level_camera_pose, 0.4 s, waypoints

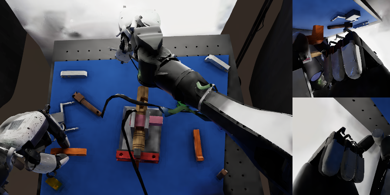R -60 623 452, -76 64 12, -14 2 -99, 11, tips 47 92 64, 49 53 69, 27 75 4, 40 74 -11, 54 71 -26. L -174 629 191, 88 48 5, -6 0 100, 11, tips 31 -93 69, 27 -57 71, 13 -73 13, 26 -76 -3, 41 -77 -15. Camera 684, 0 89 46, 100 0 0
R485656363424564512486502401011t500500500i500500500m500500500r500500500l500500500 L457657298588548505494500600011t500500500i500500500m500500500r500500500l500500500

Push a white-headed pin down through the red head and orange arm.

R483657361425565510488501401002t500501500 L457657298588548505494500600000
